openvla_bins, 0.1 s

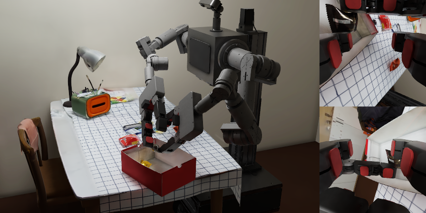R -22 128 1608, 7 77 -63, -45 59 67, 106. L 22 137 1704, -45 42 79, 5 -87 49, 106. Camera 851, 0 -94 -34

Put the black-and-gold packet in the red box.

132 135 129 126 127 129 255 132 136 129 128 127 132 255
